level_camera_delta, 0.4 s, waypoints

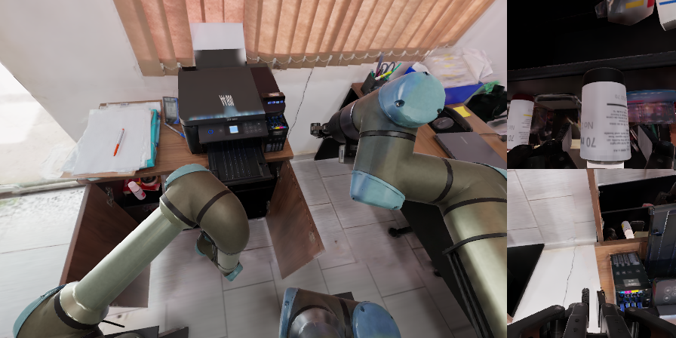R 230 423 415, -2 82 57, -100 0 -3, 10. L -94 919 513, 0 42 91, -100 0 0, 73. Camera 988, 6 83 56, 100 -7 0

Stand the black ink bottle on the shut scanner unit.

R500501500500500500499 L500501500500500500461
